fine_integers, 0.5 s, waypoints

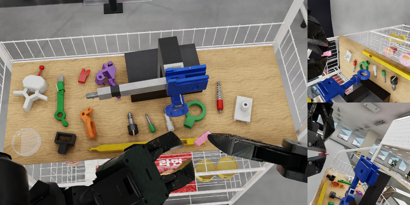R 436 -83 194, 33 94 -4, 44 -19 -88, 5. L 408 -23 213, 44 -59 -68, 89 37 26, 20. Camera 239 38 774, 43 -3 -90, -8 -100 0
43626,-8303,19408,-16394,-1313,-6477,490,40795,-2252,21332,14013,18659,-2881,2028

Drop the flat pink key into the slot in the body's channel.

48542,-7122,23748,-17208,-7718,-7298,0,46491,154,23426,7968,22915,-3972,2122
